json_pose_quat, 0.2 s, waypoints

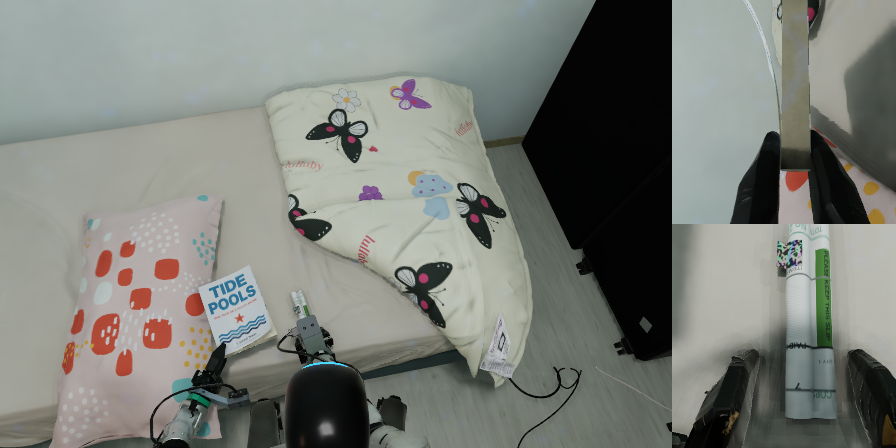R 338 37 12, 72 25 -65, 33 -95 0, 55. L 275 237 133, 93 -34 -11, -10 5 -99, 15. Camera -28 -20 1248, 49 -2 -87, -4 -100 0
{"right": {"position": [0.338, 0.037, 0.012], "rotation": [0.068, -0.894, -0.151, -0.416], "gripper": 0.055}, "left": {"position": [0.275, 0.237, 0.133], "rotation": [0.386, -0.422, 0.615, -0.543], "gripper": 0.015}}

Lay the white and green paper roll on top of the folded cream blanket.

{"right": {"position": [0.338, 0.033, 0.006], "rotation": [0.065, -0.897, -0.144, -0.412], "gripper": 0.020}, "left": {"rotation": [0.385, -0.422, 0.615, -0.543], "gripper": 0.000}}
